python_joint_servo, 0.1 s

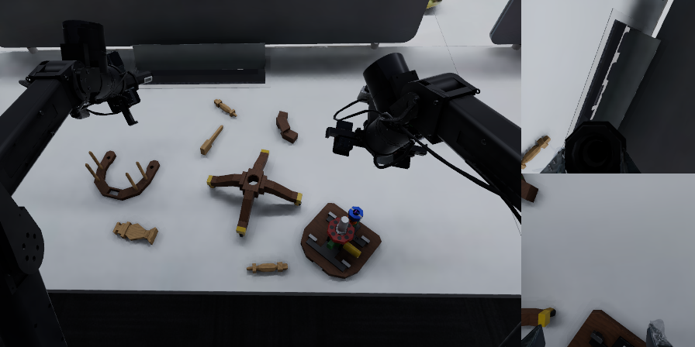R joints 19 101 89 -54 -1 28, 405 -170 142, 34 13 -93, -15 -97 -19, 64. L joints -3 118 108 -31 -3 -111, 581 293 173, 72 4 -69, 64 35 68, 32. Camera 4 4 707, 54 2 -84, -1 -100 -3
right.servo_j([0.338, 1.767, 1.557, -0.945, -0.009, 0.490])
right.gripper.move(0.064)
left.servo_j([-0.047, 2.067, 1.876, -0.540, -0.059, -1.941])
left.gripper.move(0.032)

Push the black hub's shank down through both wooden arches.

right.servo_j([0.266, 1.704, 1.529, -0.918, 0.019, 0.094])
right.gripper.move(0.065)
left.servo_j([-0.187, 1.993, 1.850, -0.627, -0.165, -1.760])
left.gripper.move(0.000)
